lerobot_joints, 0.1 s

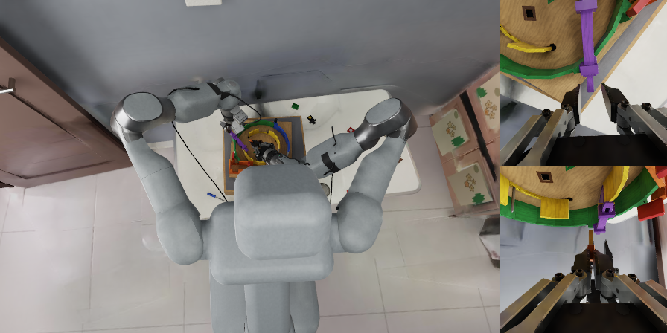R joints 32 59 -111 127 -88 -25 -53, 423 24 214, 69 51 -51, -59 81 2, 8. L joints -44 -68 101 -86 -18 -1 58, 501 111 181, 4 3 -100, -59 81 0, 26. Camera -43 50 1316, 31 -1 -95, -5 -100 0
{"right_j1.pos": 32.0, "right_j2.pos": 58.6, "right_j3.pos": -111.0, "right_j4.pos": 126.7, "right_j5.pos": -88.3, "right_j6.pos": -24.6, "right_j7.pos": -53.0, "right_grip.pos": 8, "left_j1.pos": -44.4, "left_j2.pos": -68.0, "left_j3.pos": 101.3, "left_j4.pos": -86.1, "left_j5.pos": -18.0, "left_j6.pos": -0.6, "left_j7.pos": 57.7, "left_grip.pos": 25}

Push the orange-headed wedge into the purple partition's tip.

{"right_j1.pos": 29.7, "right_j2.pos": 59.5, "right_j3.pos": -108.6, "right_j4.pos": 126.1, "right_j5.pos": -88.6, "right_j6.pos": -23.4, "right_j7.pos": -54.5, "right_grip.pos": 0, "left_j1.pos": -44.4, "left_j2.pos": -68.0, "left_j3.pos": 101.3, "left_j4.pos": -86.1, "left_j5.pos": -18.0, "left_j6.pos": -0.6, "left_j7.pos": 57.7, "left_grip.pos": 26}
